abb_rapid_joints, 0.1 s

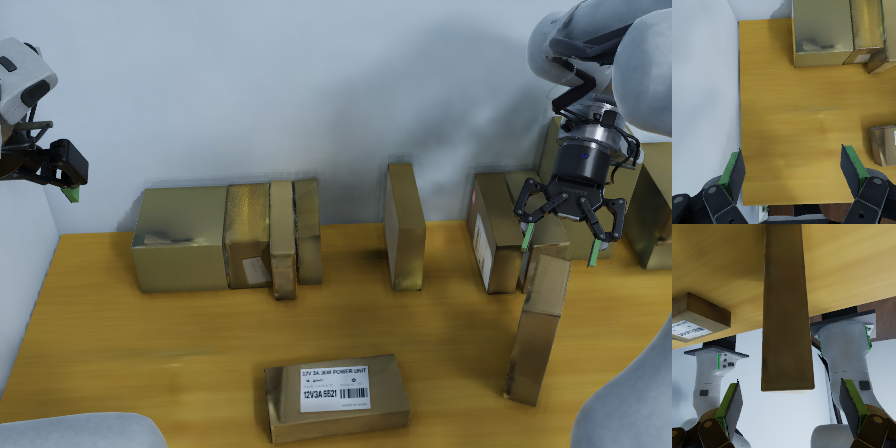R joints -3 19 -6 -110 14 80 13, 403 -306 197, -67 32 -67, -44 -90 0, 87. L joints 6 -62 6 -161 1 126 10, 350 367 381, 46 0 -89, 2 -100 1, 88. Camera -330 53 892, 77 -4 -64, -6 -100 0
T_ROB_R: MoveAbsJ [-2.8,18.6,-6.5,-109.6,13.9,80.4,12.8], vmax, fine, tool0;
T_ROB_R: g_MoveTo 87.4;
T_ROB_L: MoveAbsJ [5.8,-61.5,6.4,-160.6,0.9,125.8,9.6], vmax, fine, tool0;
T_ROB_L: g_MoveTo 87.6;

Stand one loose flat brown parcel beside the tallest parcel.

T_ROB_R: MoveAbsJ [-2.6,20.6,-6.3,-112.0,14.3,84.7,11.9], vmax, fine, tool0;
T_ROB_R: g_MoveTo 87.6;
